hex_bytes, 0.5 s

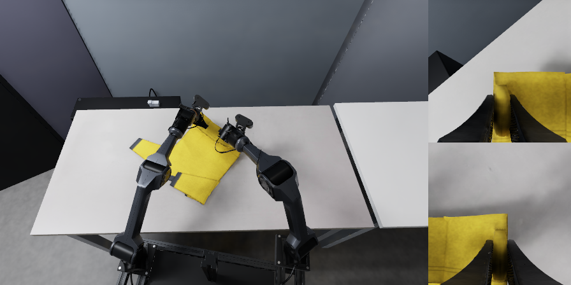R 123 903 585, 33 85 41, 80 -3 -60, 12. L -91 914 744, 11 74 66, 77 36 -53, 12. Camera 1013, 0 84 54, 100 1 0

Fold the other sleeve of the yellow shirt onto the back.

78B7F7A627DE7B77EEFFF742902A2889785D873FFF
